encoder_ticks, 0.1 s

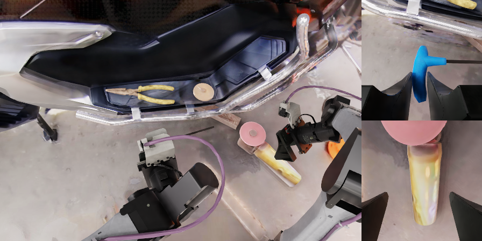R joints -36 117 78 -54 -32 -67, 314 -400 120, 28 46 -84, 54 -80 -26, 86. L joints -62 85 64 -30 -66 -48, 283 21 311, 93 20 -32, 20 -98 -1, 20. Camera 54 -12 899, 47 -7 -88, -14 -99 0
1637,3378,2937,1433,1679,1286,86,1341,3015,2780,1703,1298,1503,20

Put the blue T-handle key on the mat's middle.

1637,3378,2937,1433,1679,1286,87,1415,3081,2974,1668,1363,1654,0
